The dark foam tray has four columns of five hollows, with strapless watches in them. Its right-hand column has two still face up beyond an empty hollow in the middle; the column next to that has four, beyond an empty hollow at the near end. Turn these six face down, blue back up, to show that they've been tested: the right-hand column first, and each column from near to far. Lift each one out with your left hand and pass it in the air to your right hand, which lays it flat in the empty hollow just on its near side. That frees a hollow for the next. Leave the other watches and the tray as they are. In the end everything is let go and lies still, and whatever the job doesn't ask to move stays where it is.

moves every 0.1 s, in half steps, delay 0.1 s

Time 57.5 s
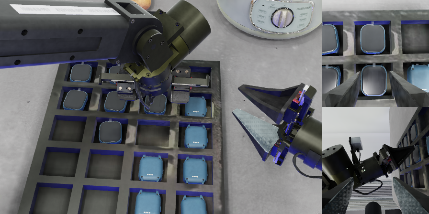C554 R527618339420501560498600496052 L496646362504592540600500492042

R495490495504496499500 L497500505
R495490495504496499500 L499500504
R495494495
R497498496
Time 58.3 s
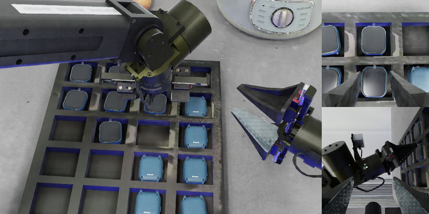C554 R527617338419500559498600498052 L496646362503591541600500493042

hold
L500504500
L498510500502502500500
L500516500
L500518500
L500514502
L498516500
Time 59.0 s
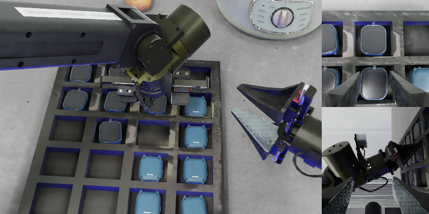C554 R527617338419500559498600498052 L496648362503591542600499493042

L500514498
L500514498
L500510498
L498506498
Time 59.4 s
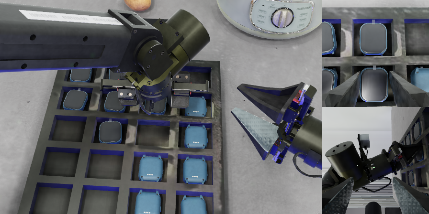C554 R527617338419500559498600498052 L496650362503591542600499493042

L498504500
L498504498
L500504498498502500485
L500504498498502500485
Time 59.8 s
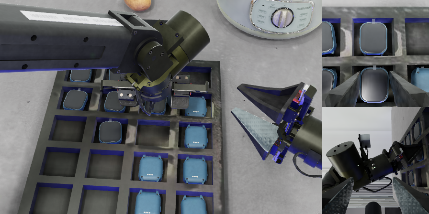C554 R527617338419500559498600498052 L496650362503591542600500493038

L500502498498502500490
L500502498500502500491
L500502498500500500491
L500490498
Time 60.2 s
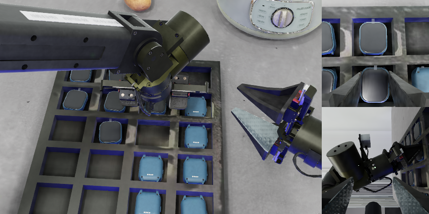C554 R527617338419500559498600498052 L496650362504591542600500492038

L500480498
L497462496497502496490
L500446500499502492490
L502440500494504471490
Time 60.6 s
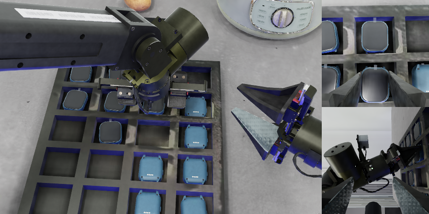C554 R527617338419500559498600498052 L496646362505592540600498492038

L501448496491508453490
L501456494488510437490
L507458495487512431490
R492500501 L511456492489514429490
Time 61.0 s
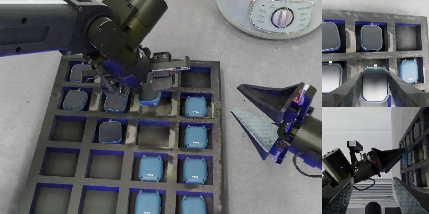C554 R527617338419500559498600498052 L494639360536588531593465490038

R484500503 L511452492488514427490
R465500507 L510452490488516427490
R454500513 L510450490488514427490
R434502517 L508448486488514427490
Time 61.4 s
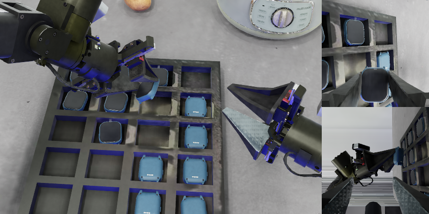C554 R521616338418500557498600498052 L494634358572566519569428491038

R422502519 L505444485490514425490
R414502520 L501442484490514425490
R415504522 L499440482490514425490
R428504520 L494442481492514434490
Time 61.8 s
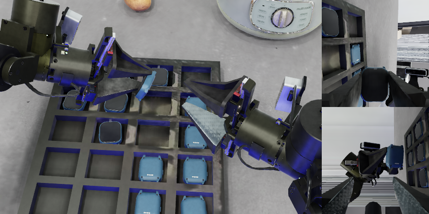C554 R504616341418499557498600499052 L494627355595529510530404498037

R442504517 L492440479493512442490
R462504513 L492446481498510460490
R475504509 L493456483501508471490
R489504506 L496470489501506485490
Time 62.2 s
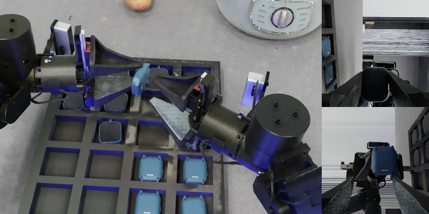C554 R496616343418500558499600498052 L492620353600502504502400501037

R495502505 L497484493501504494490
R499504504 L499490494
R499504504 L499492496
R499504504 L499492496
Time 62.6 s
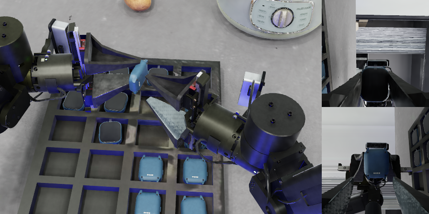C554 R495616343418500558499600498052 L492619352600500504500400502037

R499502504 L499492496
L499494496
hold
hold
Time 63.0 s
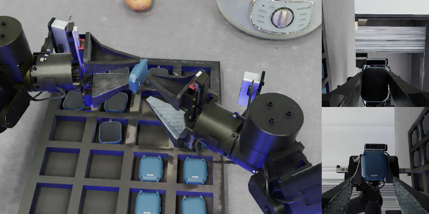C554 R495617343419500558499600498052 L492618352600500503500400501037

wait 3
R494500503502500500500
R491500508504502499500
R484500513506502499500
R479498518506502499500
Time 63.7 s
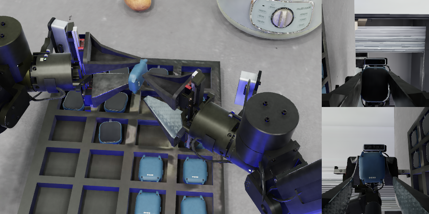C554 R493617345419500559500600499052 L492618351600500503500400501037

R481496516504500499492
R486498511502500500492
R493502505500500500479
R498502500500500500483
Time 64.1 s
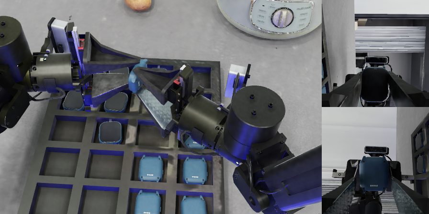C554 R490617347419499559500600502038 L492618351600500503500400501037

R500500500500500500491
R500502500500500500491
R500502500500500500491
L500500500500500500514
L498500502500500500512
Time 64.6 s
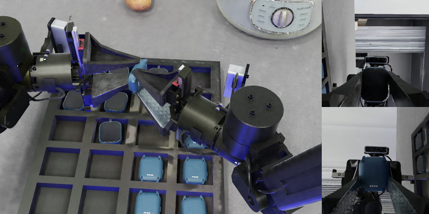C554 R490617347419499559500600502037 L492618351600500503500400501040

L491500506500500500508
L483500509
R504498499499500492490 L463500517500498500500
R506500497497498486490 L446500525500496500500
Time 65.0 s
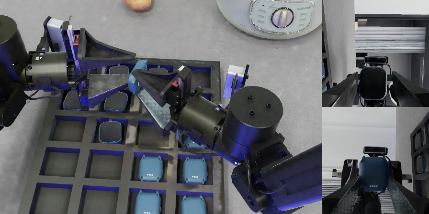C554 R490617347419501559501600501037 L488618353600500503500400501048

R509504494494496471490 L427502536500480498500
R511510494490494457490 L420502542500466498500
R510518490485490442490 L428502538498464498500
R510530488481488432490 L438498536500466500500
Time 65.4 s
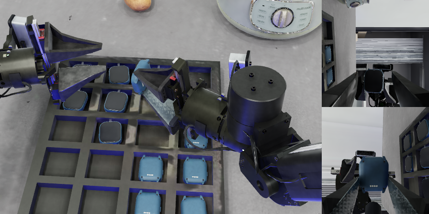C554 R492617347420522556524597496037 L474618360598499520499400501048

R511540484480488426490 L456500527500478500500
R513544481480488424490 L469502520500486500500
R515544481480488424490 L485504509500494500500
R517544483480490424490 L495504505
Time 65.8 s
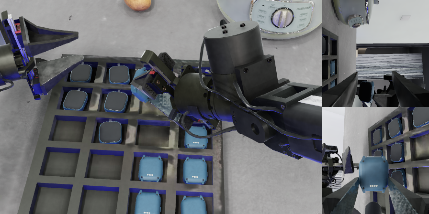C554 R492621345435561546564576490037 L468618363596499529499400500048

R519550482480490424490 L498504502
R521550482480490424490 L498504502
R521554482482490426490 L498504502
R521556482482490426490 L498504502
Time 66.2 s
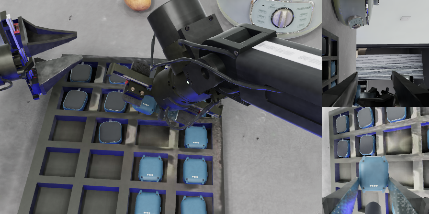C554 R493629343468588534592538489037 L468618363596499530499400500048

R520558486483492434490
R522558488485494442490
R519550492491498463490
R515540495494500481490
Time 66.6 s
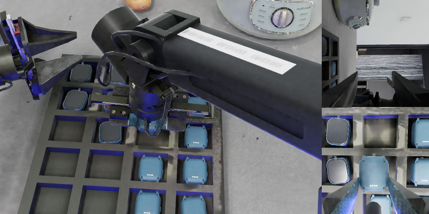C554 R494641341499597524600503493037 L468618364595499530499400500048

R510518500499502494490
R506506501
R506500501
R507498503
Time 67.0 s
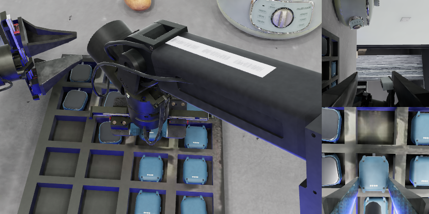C554 R494643341500597523600502493037 L468618364595499530499400500048

R507498503
R506498501
R504500501
hold
hold
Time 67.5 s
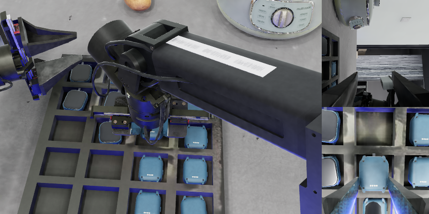C554 R495643341501597524600501492037 L468618364595499530499400500048

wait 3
R500508498
R498516498
R496522501
R494526501
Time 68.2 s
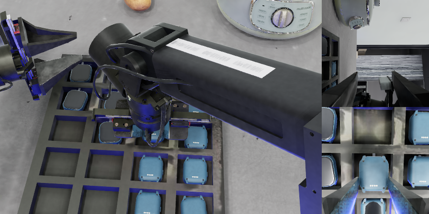C554 R495645341501597524600500492037 L468618364595499530499400500048

R496528501
R496526501
R496514501500500502514
R496508501500500502506
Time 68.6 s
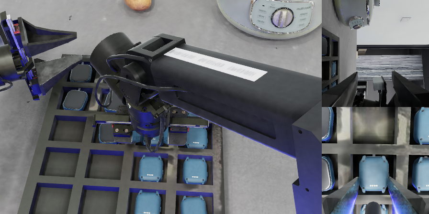C554 R495648341501597524600500492040 L468618364595499530499400500048

R498504500
R498504500
hold
hold
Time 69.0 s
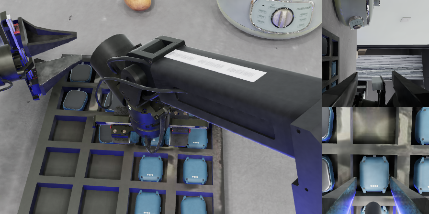C554 R495649341501597524600501492043 L468618364595499530499400500048

hold
R498490500
R498478500
R500464500500502510500 L511504506499500506493
R504456497504504520500 L522508510500500512493
R506452499507506539509 L542516518503498526500
R509456502512508555509 L557524524505498540500
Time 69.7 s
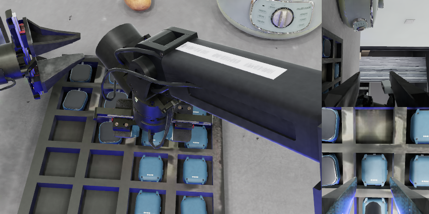C554 R496642340491596526599512491046 L471620366595506531506400501042

R507456507515510566506 L562534527507498556500
R508454511517510570500 L560542527507498568500
R510454512518510572500 L553544522508498576500
R512452510520508572500 L546544518509498578500
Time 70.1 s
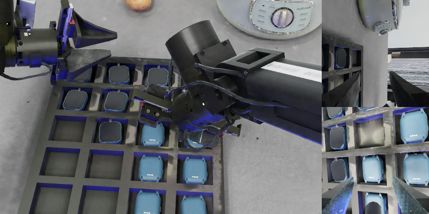C554 R502636341457583536585551485052 L483625371586540533543410498042

R518450511520508572500 L536542518509498578500
R521446512520508574500 L532542518506498576500
R529444511522508573500 L526542518506496576500
R534440510522508573500 L523540514506496576500
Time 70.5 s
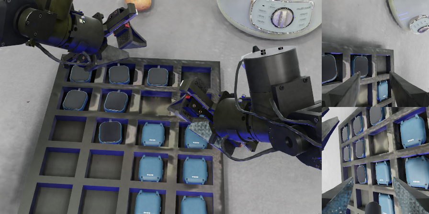C554 R509631342430553547553583485052 L490632375558573536580440495042

R545434510522508571500 L521540514506498576500
R552432508523506569500 L519542515506498576500
R556438506519504559500 L512544512505496568500
R557440501518502550500 L508542511503496560500
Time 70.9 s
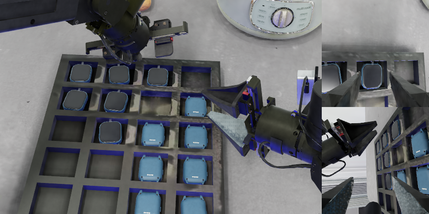C554 R520624344420516558514599492052 L496640377520590540598481493042

R543450500515500534500 L504534509504496540500
R530464496510498520500 L501530508502498522500
R511478494506496509500 L503514506501498508500
R501490494 L501502506
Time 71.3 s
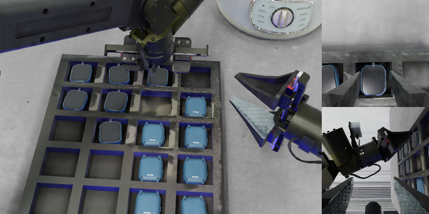C554 R528617344420500560498600498052 L497646378504592540600499493042

R497496493 L501496504
R497496494 L499496504
R497496494 L501496504
R497496494 L501496504
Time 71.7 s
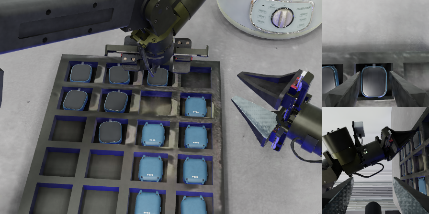C554 R527617344419500559498600498052 L497646378503591540600500493042

R497496496
hold
hold
hold
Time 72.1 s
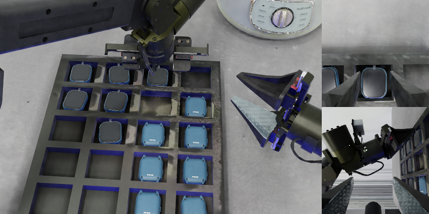C554 R527617344419499558498600498052 L497646378503591541600500494042

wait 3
L500506498
L497512496
L498516498
L500516498
L502514500
L500516500
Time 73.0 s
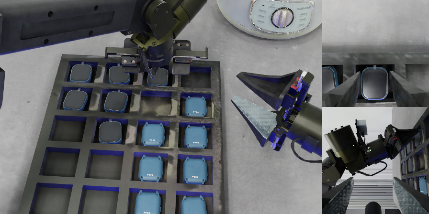C554 R527617344419499558498600499052 L497648378503591541600500494042

L500514500
L500512500
L500510500
L500508498
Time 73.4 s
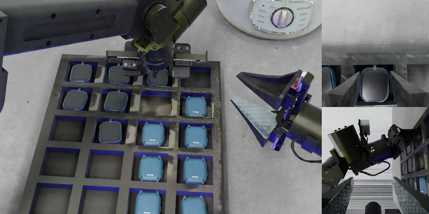C554 R527617344419499558498600499052 L497650378503591541600500494042

L498506498
L498504498
L500502500500502500485
L500502500500502500485
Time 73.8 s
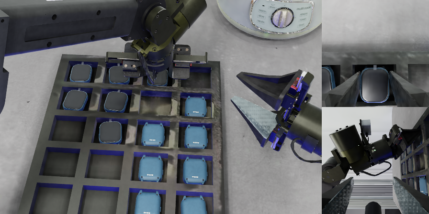C554 R527617344419499558498600499052 L497650378503591541600500494038

L500500500500502500490
L502500498500502500491
L502500498500502500491
L500490500
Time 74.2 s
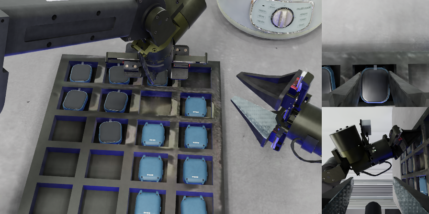C554 R527617344419499558498600499052 L497650378503591541600500493038

L500478500
L499460496499502496490
L500446498499502492490
L501442494494504471490
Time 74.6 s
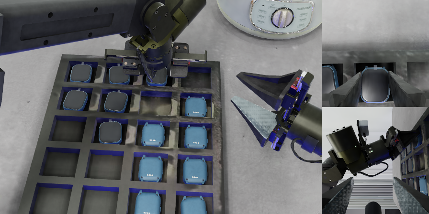C554 R527617344419499558498600499052 L497646377505591540600498492038

L498450490489508453490
L498456488486510437490
L504458489487512431490
R492500501 L509458484487514429490
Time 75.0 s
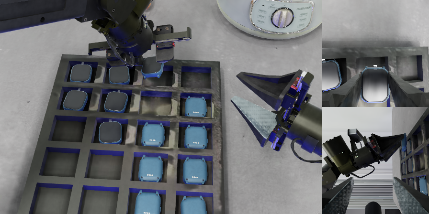C554 R527617344419499558498600499052 L495639375536588531593465491038

R484500503 L511454482488516427490
R469500508 L510454478488514425490
R458500512 L508452476488514425490
R436504516 L505448475488514425490
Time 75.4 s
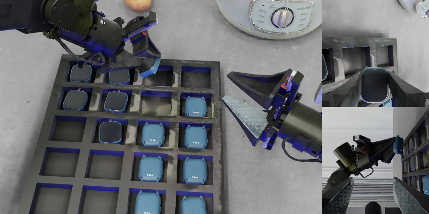C554 R521616344418499557498600499052 L495634371573566520568427491038

R423504521 L503446471488514425490
R417504522 L500442465488514427490
R417504522 L497440462488516427490
R431506521498506500500 L495438460492514434490
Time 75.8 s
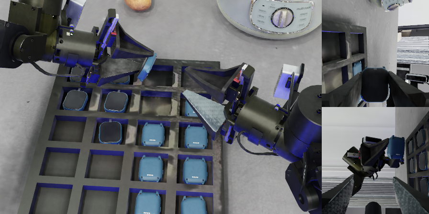C554 R505616346417499556498600500052 L494627364595529510529404497038

R445506519496506501500 L490442459493512444490
R466506515 L491450465496510460490
R476506511 L490460471499508472490
R492506510 L495474483499506486490
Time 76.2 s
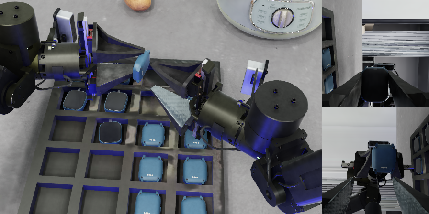C554 R496616348418499558498600499052 L493620358600502505502400501038

R497506507 L498486490501504494490
R501506506 L499492496
R501506506 L499494496
R501504506 L499498496
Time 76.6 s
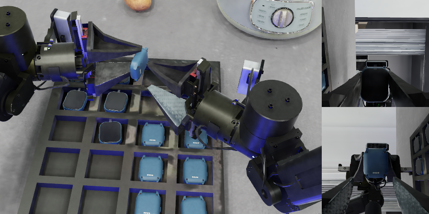C554 R495616348418499558498600499052 L492619358600500505500400501038

R501504506 L499498496
R503504504
hold
hold
